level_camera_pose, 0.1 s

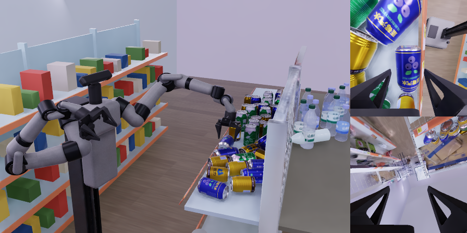R -256 517 1262, 81 36 -47, 58 -30 76, 89. L 259 731 1690, -13 97 -21, -93 -4 37, 77. Base. Camera 795, 0 34 94, 100 0 0
R436629566581536453558470576089 L565683672487597479407496537077 B500500500

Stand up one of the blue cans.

R436629565581536453558469576089 L564686672487597479407496536076
